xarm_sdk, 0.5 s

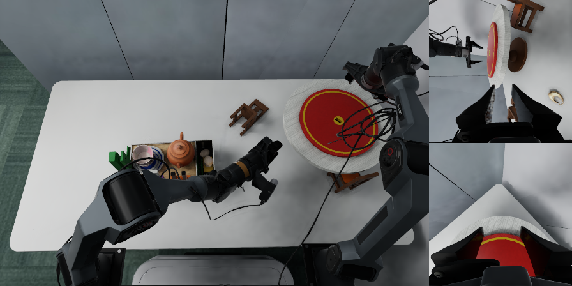R 480 -453 179, 32 -29 -90, -65 -76 1, 75. L 296 -173 139, 57 -78 -28, -28 14 -95, 34. Camera 2 12 837, 41 -2 -91, -1 -100 1
right.set_servo_cartesian([480.0, -452.9, 178.9, 179.4, -25.3, -40.7])
right.set_gripper_position(636)
left.set_servo_cartesian([296.5, -172.5, 139.1, -106.4, -7.9, -141.6])
left.set_gripper_position(288)

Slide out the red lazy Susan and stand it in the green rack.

right.set_servo_cartesian([480.0, -452.7, 179.0, 179.5, -25.3, -40.7])
right.set_gripper_position(647)
left.set_servo_cartesian([231.2, -210.8, 138.1, -89.5, 0.8, -151.0])
left.set_gripper_position(286)
